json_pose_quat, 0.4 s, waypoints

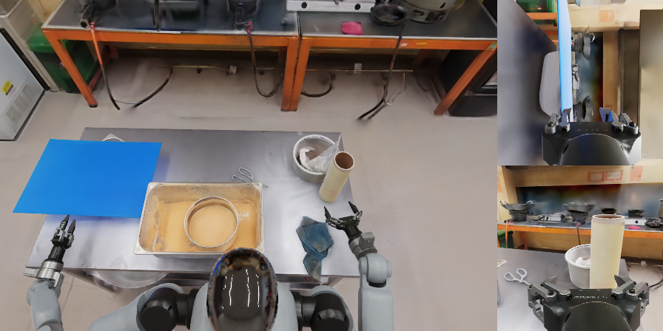R 422 -358 222, 94 22 -28, 23 -97 1, 102. L 364 762 136, 100 -2 1, -1 -2 100, 51. Camera -94 -15 1304, 54 2 -84, 2 -100 0
{"right": {"position": [0.422, -0.358, 0.222], "rotation": [0.067, -0.793, -0.096, -0.597], "gripper": 0.102}, "left": {"position": [0.364, 0.762, 0.136], "rotation": [0.503, 0.505, 0.489, 0.502], "gripper": 0.051}}

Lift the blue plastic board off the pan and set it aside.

{"left": {"position": [0.376, 0.769, 0.084], "rotation": [0.500, 0.499, 0.500, 0.501]}}
